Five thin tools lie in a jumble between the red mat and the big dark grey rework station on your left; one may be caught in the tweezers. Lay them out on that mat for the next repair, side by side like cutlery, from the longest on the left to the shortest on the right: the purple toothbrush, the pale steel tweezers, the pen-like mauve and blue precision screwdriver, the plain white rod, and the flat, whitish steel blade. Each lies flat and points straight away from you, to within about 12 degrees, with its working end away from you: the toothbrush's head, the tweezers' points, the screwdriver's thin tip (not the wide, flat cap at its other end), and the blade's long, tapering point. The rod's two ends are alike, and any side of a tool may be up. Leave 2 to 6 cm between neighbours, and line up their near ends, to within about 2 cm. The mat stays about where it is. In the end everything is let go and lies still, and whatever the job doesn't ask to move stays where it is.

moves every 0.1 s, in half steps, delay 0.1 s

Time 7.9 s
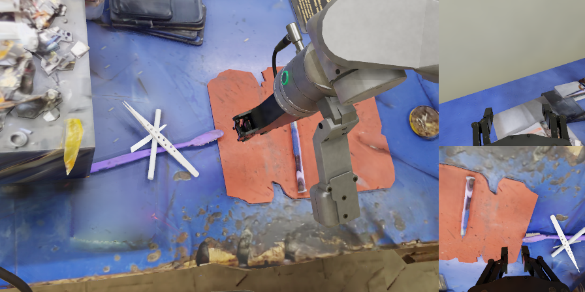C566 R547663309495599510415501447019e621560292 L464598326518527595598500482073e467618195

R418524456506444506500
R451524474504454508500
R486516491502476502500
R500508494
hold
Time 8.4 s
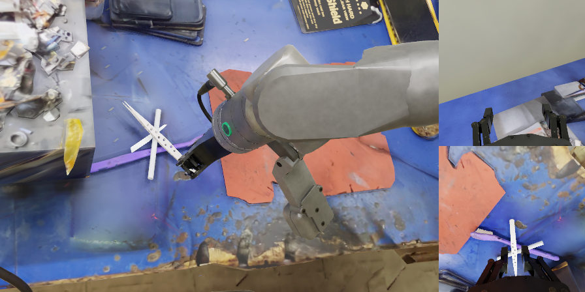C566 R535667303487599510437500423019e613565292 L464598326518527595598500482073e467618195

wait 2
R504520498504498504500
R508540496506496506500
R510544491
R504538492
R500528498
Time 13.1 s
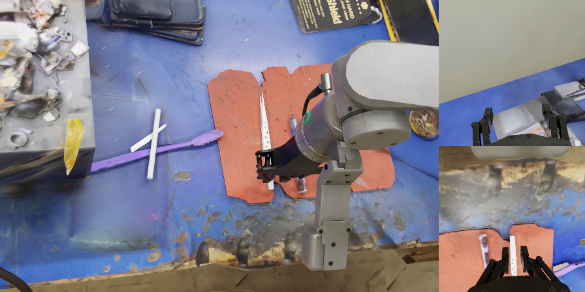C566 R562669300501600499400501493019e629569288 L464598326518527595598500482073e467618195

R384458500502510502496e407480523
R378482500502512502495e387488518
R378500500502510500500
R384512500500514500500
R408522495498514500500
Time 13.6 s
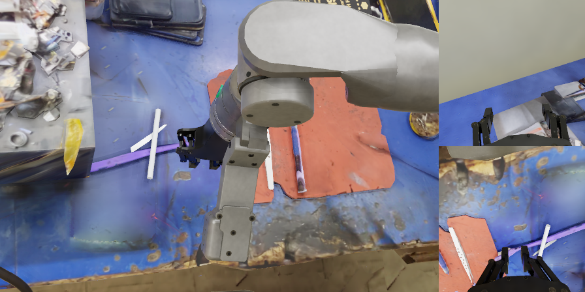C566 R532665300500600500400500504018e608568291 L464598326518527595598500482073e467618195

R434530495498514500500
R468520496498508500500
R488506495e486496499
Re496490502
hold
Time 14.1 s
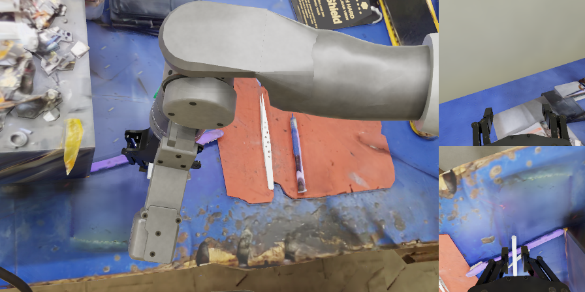C566 R524669299500600498400500509018e596572289 L464598326518527595598500482073e467618195

hold
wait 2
R500514500504502500500
R500528498506500500500
R502530494
R500524494
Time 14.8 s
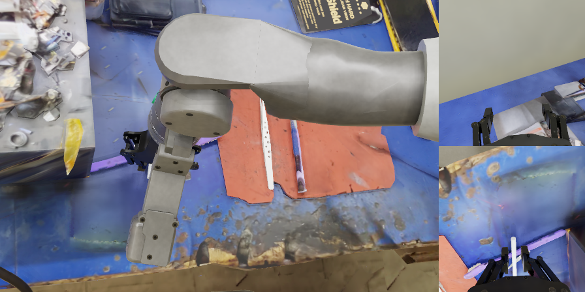C566 R524673299500600501400500509018e596573288 L464598326518527595598500482073e467618195

R500518500
R502518498
R502512498500500500488
R502506498500500500488
R500502500500500500494
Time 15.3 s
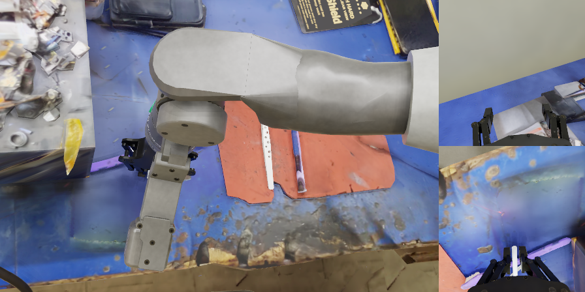C566 R524675299500600501400500510007e595574288 L464598326518527595598500482073e467618195

hold
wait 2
R500492498500500500506
R500482498
R500466502
R500456504
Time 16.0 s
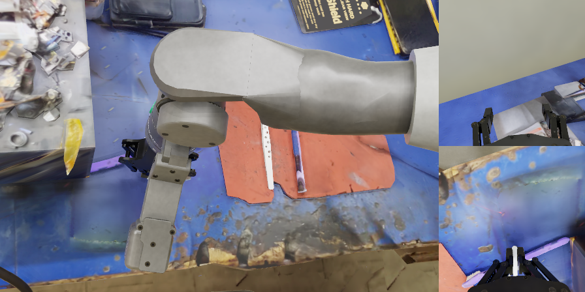C566 R524673298500600501400500509006e595573288 L464598326518527595598500482073e467618195

R500470504
R500488504
Re496490502
hold
R500498504
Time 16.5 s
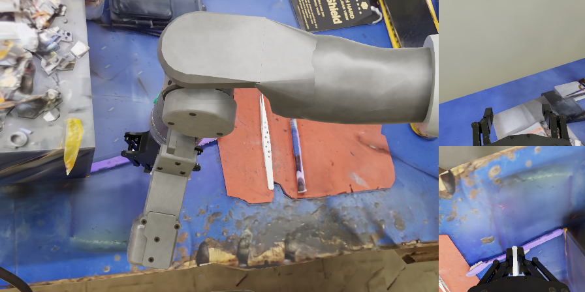C566 R524669299500600501400500510006e597570289 L464598326518527595598500482073e467618195

hold
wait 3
R530494501502496498500
R560492501506492498500
R600494505508490498500
R626496502508488500500
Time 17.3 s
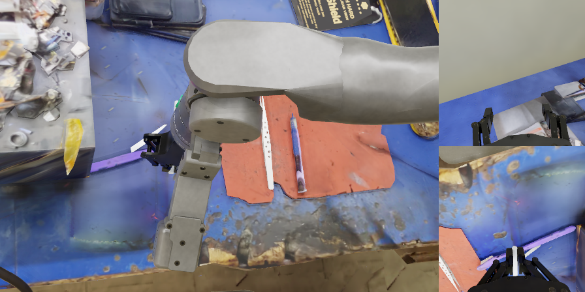C566 R534668299500600505400500505006e607567290 L464598326518527595598500482073e467618195

R640500505506490498500
R642500501506490498500
R638504501506490500500
R638506499506490500500
R622514498506492498500
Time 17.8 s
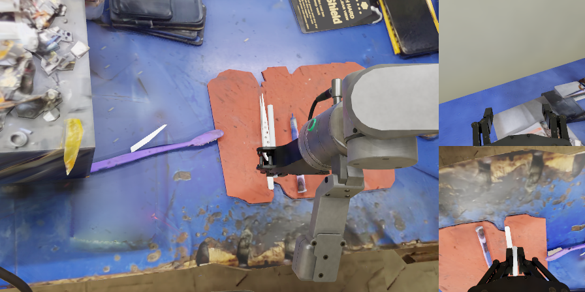C566 R572669301499599513400500494006e636559288 L464598326518527595598500482073e467618195

R606518497504492498500
R570526495
R546534498
R520532497e514524491
R512530495e508526492
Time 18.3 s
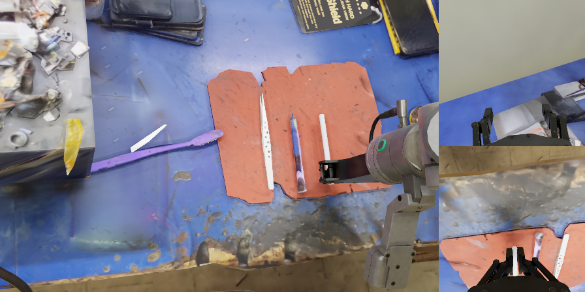C566 R585675301499599514400500491006e647558283 L464598326518527595598500482073e467618195

R502516494498500500514
R502506496500500500511
R500500500500500502507
hold
hold
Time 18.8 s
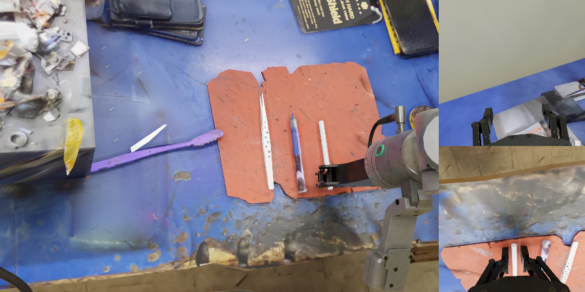C566 R586677301499599514400500491017e648560283 L464598326518527595598500482073e467618195

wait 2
R488474499500502500500
R478446503498506500500
R427442514490534502507
R389454523484562501507
R360474529484570505500
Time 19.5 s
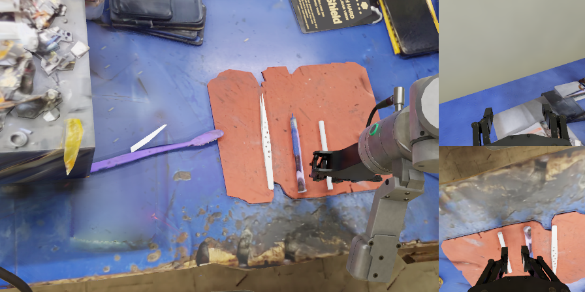C566 R574667302502600506401501517023e641561285 L464598326518527595598500482073e467618195

R359492525482572509500
R361506521479576513500
R365512519479580515500
R387518516483580517500
R401522513485578519500
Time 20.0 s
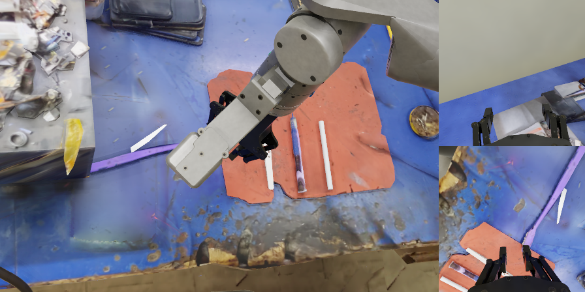C566 R539667308488599492437499577023e621574289 L464598326518527595598500482073e467618195

R442524507487562515500
R468520500491548514500
R488512497496526508500
R498504494498508502500
hold
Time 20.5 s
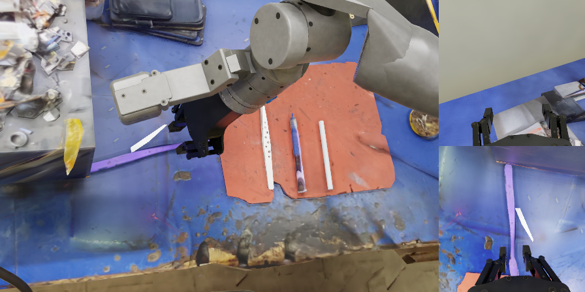C566 R531671309476597492468500595023e618584285 L464598326518527595598500482073e467618195

hold
hold
hold
R500516500
R498532498
R498534496
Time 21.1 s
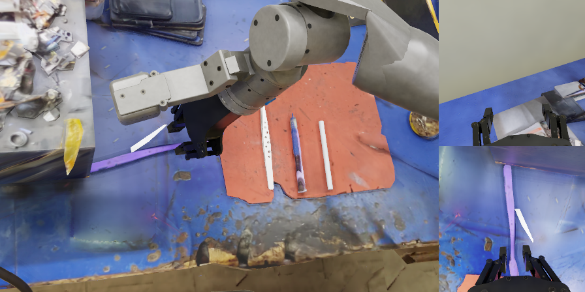C566 R531673309475597492469500595023e618585285 L464598326518527595598500482073e467618195

R500528496
R500516498500498500483
R500510498500498500483
R500506500500498500491
R500504500
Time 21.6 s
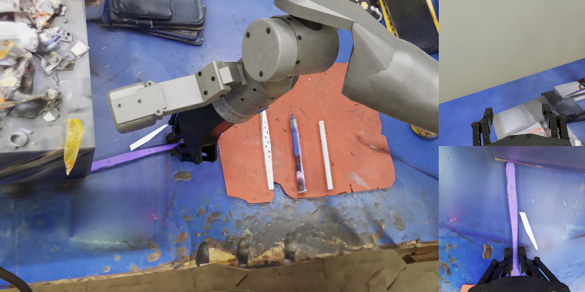C566 R530677308475596491468500595011e617586284 L464598326518527595598500482073e467618195

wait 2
R500494500
R500484500
R514468505
R527456511
R519470513
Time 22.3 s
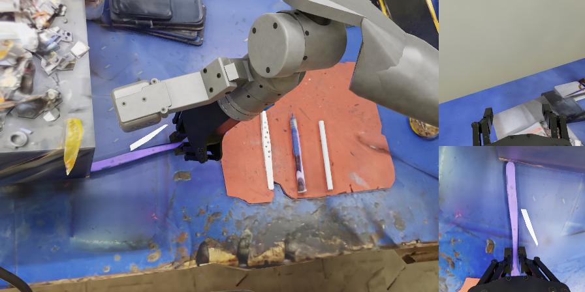C566 R533672309476597491468500595011e619585285 L464598326518527595598500482073e467618195

R506488506
hold
hold
hold
hold
R504496504500482500490
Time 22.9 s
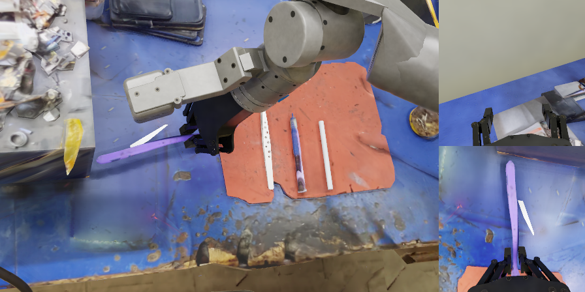C566 R534670309475597492468500595011e620582286 L464598326518527595598500482073e467618195

R510490506500464500490
R523490521502442498491
R531490528502426498491
R540494538504420498491
R544496540502420498491
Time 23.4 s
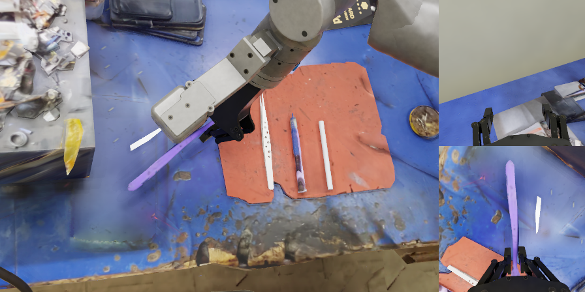C566 R539668312483596479421500562011e615576289 L464598326518527595598500482073e467618195

R544502538502422498491
R542504538502422498491
R536512532502432498491e442488499
R529516527502442500491e444492497
R523524521502462498491
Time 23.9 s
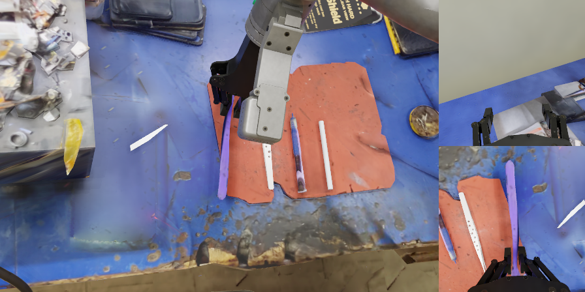C566 R549670320499596474400499499011e603574289 L464598326518527595598500482073e467618195

R515532515502482498491
R508534502500492498491
R504530498
R500516498500500500514
R500506498500500500512
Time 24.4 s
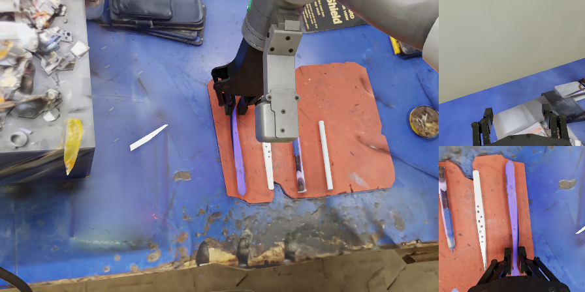C566 R551676322502597475400500491012e596576287 L464598326518527595598500482073e467618195

R502502500500500500509
hold
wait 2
R496476496
R490450494498502500500
R451444484498532500494
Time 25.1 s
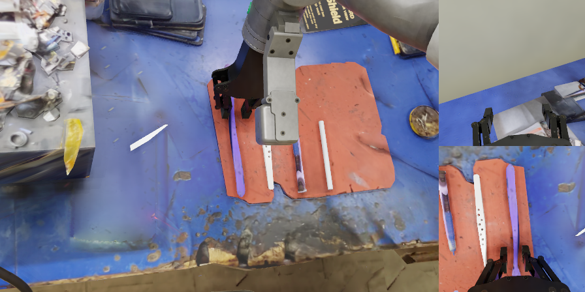C566 R551672321502596473400500492021e597575288 L464598326518527595598500482073e467618195

R415454472496562500494
R398476459494570504500
R398496459494572504500
R412512460492572504500
R424522462494570506500
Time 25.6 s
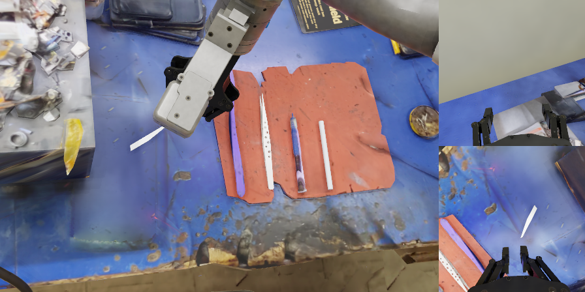C566 R527667313484595474416500554016e600574289 L464598326518527595598500482073e467618195

R453522476496556506500
R477520483494540504500e520514497
R490510492496522502500e510504500
R500504496
hold
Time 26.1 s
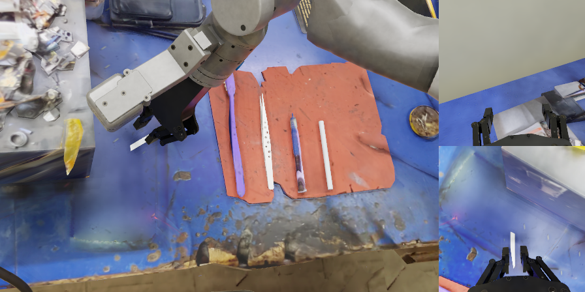C566 R520671310474594479437500578016e602578288 L464598326518527595598500482073e467618195

hold
hold
R500510498
R500520498
R500522496
R498514496
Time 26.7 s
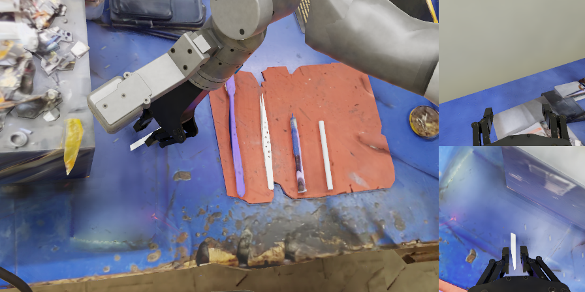C566 R521674310473594478437500578016e602579287 L464598326518527595598500482073e467618195

R498512498
R498514498
R500510498
R500510500
R500512500
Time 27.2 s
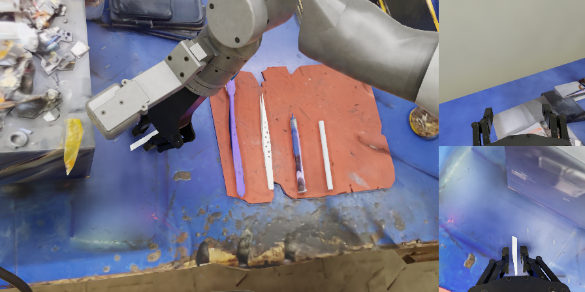C566 R520676310473594478437500578016e600580287 L464598326518527595598500482073e467618195

R500510498
R498506498
R500504498
R500504498
R500504498
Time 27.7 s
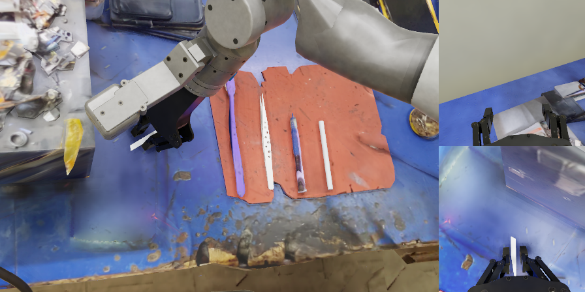C566 R520677310473594478437500578015e600581286 L464598326518527595598500482073e467618195

R500504498
R502504498
R502504498
R500504496
R500506496500500500492
R502510498500500500492
R502508496
R502506498
R504506498
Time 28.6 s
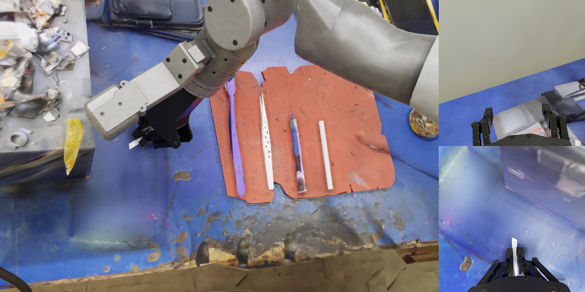C566 R520678310473594479437500578006e600581286 L464598326518527595598500482073e467618195

R504504498
R502494496
R502484496
R502466500
R500450504
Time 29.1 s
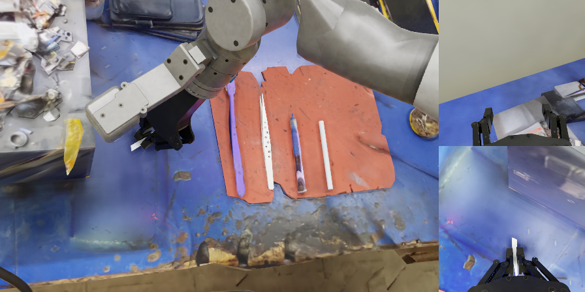C566 R521674309474594478437501578006e601580287 L464598326518527595598500482073e467618195

R498464504
R498486502
hold
hold
hold
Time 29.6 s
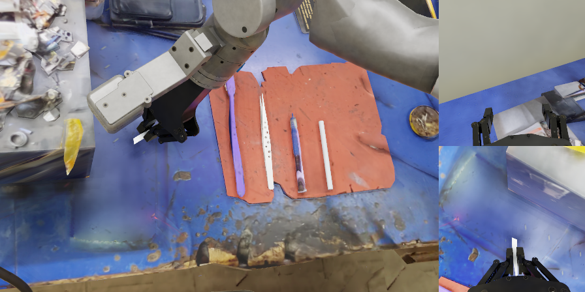C566 R521671309473594479437500578006e605577288 L464598326518527595598500482073e467618195

R526494497500484500500
R552488497500466500500
R594488499502456498500
R622490496502452498500
R638494495500452498500
R639496493500454500500
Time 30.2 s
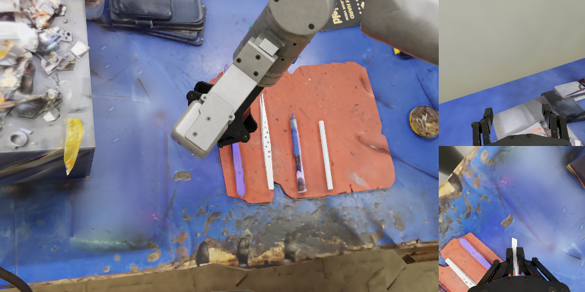C566 R544668307484594470412500548006e617572290 L464598326518527595598500482073e467618195

R639498493502456500500
R639500493500458498500
R635502491500458498500
R633504493500458500500
R617510492500460500500e549474486
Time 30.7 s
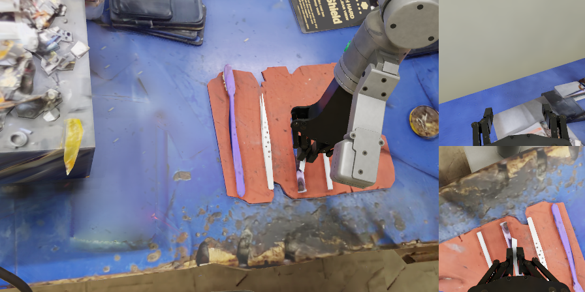C566 R580669305497594466400500509006e635567288 L464598326518527595598500482073e467618195

R600516493500466498500e537480490
R570522495500478498500
R546528496500490500500
R522528495
R512526497
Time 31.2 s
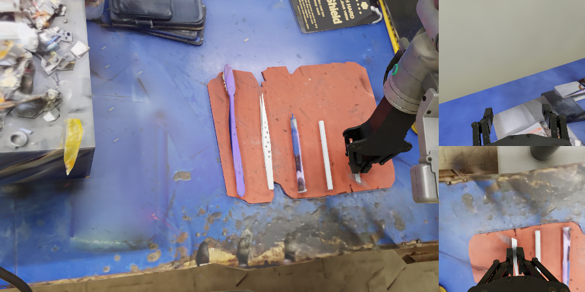C566 R596675304503594466400500491006e642565285 L464598326518527595598500482073e467618195

R504516498500500500511
R500506498500500500511
R500500498500500500507
hold
hold
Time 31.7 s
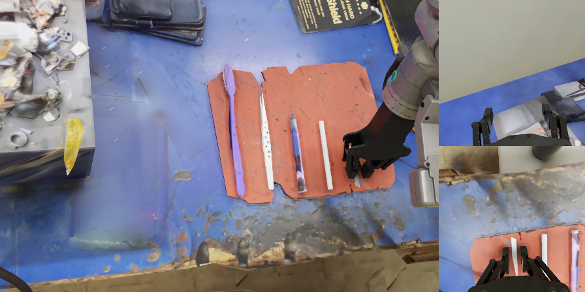C566 R596676303503594466400500491016e643565285 L464598326518527595598500482073e467618195

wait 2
R502470502
R506440502
R521410513500498500538
R535396518500498500538
R555398527502500500540
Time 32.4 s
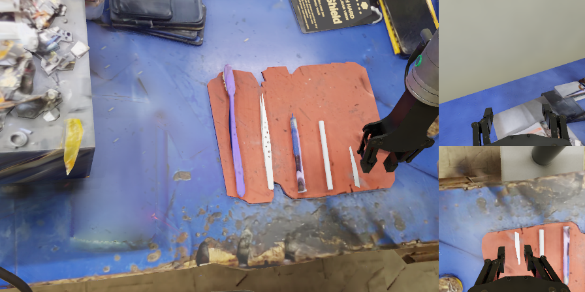C566 R600660304503594465400500491047e647557283 L464598326518527595598500482073e467618195

R567406529502500500526
R567428529502500500515e525434481
R559446527502500500505e513440487
R539470516
R514488509
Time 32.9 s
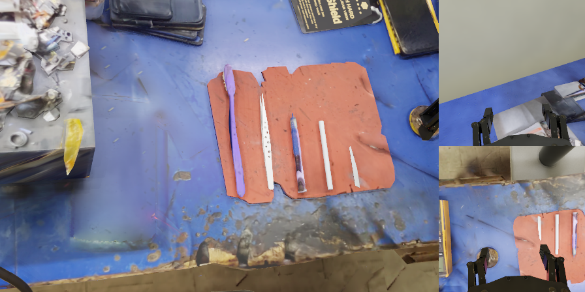C566 R614644310503594466400500491072e653545279 L464598326518527595598500482073e467618195

hold
hold
hold
hold
hold
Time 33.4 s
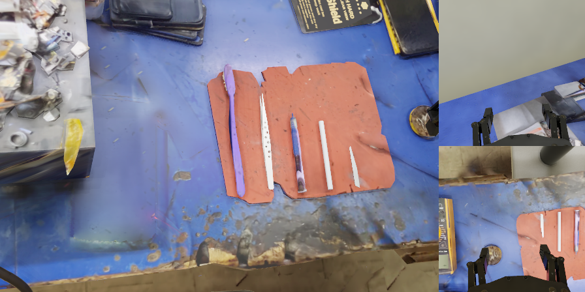C566 R614644310503594466400500491072e654544279 L464598326518527595598500482073e467618195

hold
hold
hold
hold
hold
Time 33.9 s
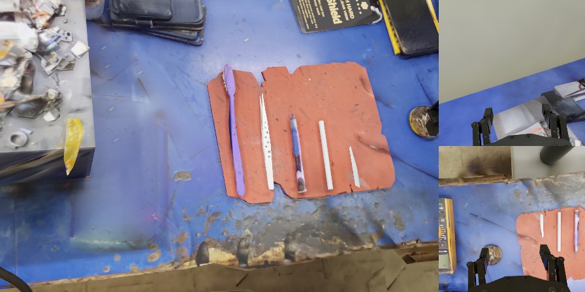C566 R614644310503594466400500491072e653544279 L464598326518527595598500482073e467618195

hold
hold
hold
hold
hold
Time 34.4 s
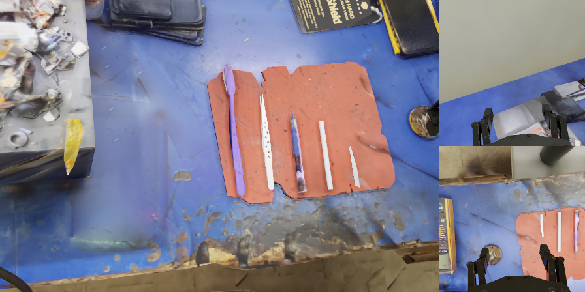C566 R614644310503594466400500491072e653544279 L464598326518527595598500482073e467618195

done
